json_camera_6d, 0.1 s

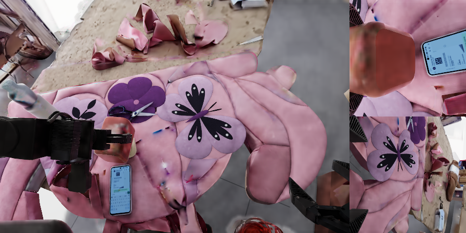R 297 118 460, -21 -42 88, 94 -33 8, 103. L -198 67 688, 16 5 99, -98 -7 16, 90. Camera 823, -11 -45 -88
{"right": {"position": [0.297, 0.118, 0.460], "rotation": [-0.256, -0.849, -0.462, 0.943, -0.325, 0.076], "gripper": 0.103}, "left": {"position": [-0.198, 0.067, 0.688], "rotation": [-0.078, 0.996, -0.039, -0.985, -0.071, 0.160], "gripper": 0.090}}

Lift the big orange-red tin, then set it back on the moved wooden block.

{"right": {"position": [0.297, 0.118, 0.460], "rotation": [-0.256, -0.849, -0.462, 0.943, -0.325, 0.076], "gripper": 0.103}, "left": {"position": [-0.238, 0.041, 0.656], "rotation": [-0.064, 0.998, -0.013, -0.985, -0.061, 0.161], "gripper": 0.049}}
